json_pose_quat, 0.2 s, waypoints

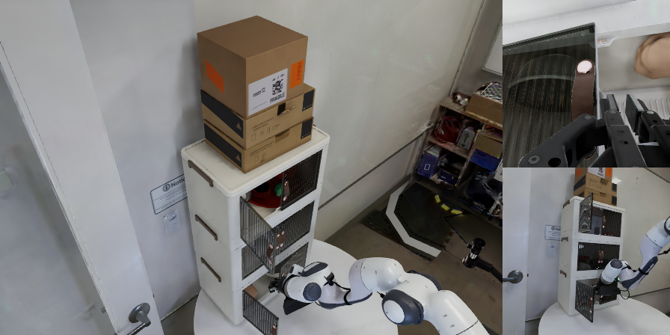R 838 -33 155, 68 -20 -70, 30 95 1, 16. Camera 205 764 1664, 54 -55 -64, -71 -70 0
{"arm": {"position": [0.838, -0.033, 0.155], "rotation": [0.383, 0.143, 0.911, -0.052], "gripper": 0.016}}

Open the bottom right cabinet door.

{"arm": {"position": [0.772, -0.056, 0.154], "rotation": [0.377, 0.141, 0.914, -0.060]}}
